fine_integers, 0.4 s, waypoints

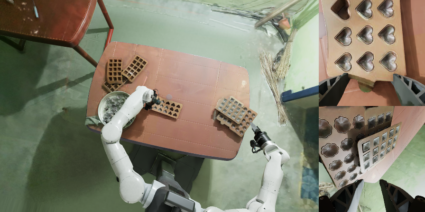R 583 -364 138, 63 48 -61, 16 69 71, 29. L 479 312 21, 0 -21 -98, -100 0 0, 62. Camera 294 185 1318, 14 6 -99, 39 -92 0
58313,-36445,13801,5340,23415,9117,2898,47887,31165,2101,21057,-21111,2175,6208

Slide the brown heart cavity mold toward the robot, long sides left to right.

58305,-36453,13780,5345,23410,9114,2880,48318,28552,2211,20586,-21588,2084,6164
